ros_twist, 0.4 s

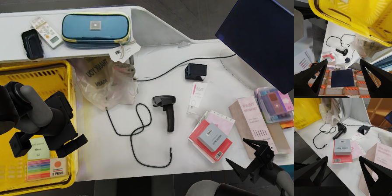R 226 -365 163, 61 60 -53, 70 -71 0, 89. L 262 115 358, 13 -22 -97, 86 51 0, 89. Camera 145 -58 896, 34 -1 -94, 1 -100 1

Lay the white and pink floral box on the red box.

right_twist: {linear: {x: -0.005, y: -0.008, z: 0.027}, angular: {x: 0.01, y: 0.00, z: 0.00}}
right_gripper: {position: 0.090}
left_twist: {linear: {x: 0.000, y: 0.000, z: 0.000}, angular: {x: 0.00, y: 0.00, z: 0.00}}
left_gripper: {position: 0.090}
